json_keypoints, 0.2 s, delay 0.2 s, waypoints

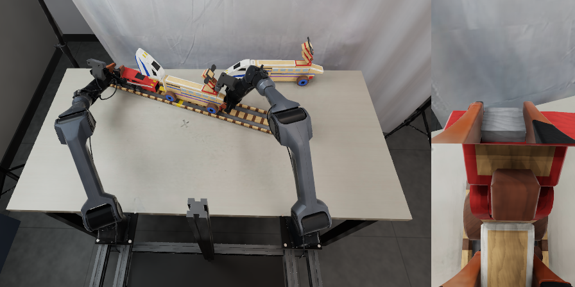R 494 -52 56, 17 47 -87, 95 -33 0, 31. L 650 413 94, 93 -32 -18, -32 -95 -1, 34. Camera -192 -49 903, 50 3 -86, 3 -100 -2
{"right": {"points": [474.1, -108.3, 159.9, 469.9, -43.7, 55.7, 518.2, -60.3, 56.0]}, "left": {"points": [538.5, 451.2, 115.1, 641.7, 387.9, 93.8, 659.1, 438.9, 94.3]}}

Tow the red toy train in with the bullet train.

{"right": {"points": [477.9, -106.4, 160.2, 479.2, -44.1, 56.0, 515.2, -56.0, 56.2]}, "left": {"points": [538.6, 452.5, 114.8, 643.8, 395.2, 93.6, 656.9, 433.1, 94.1]}}
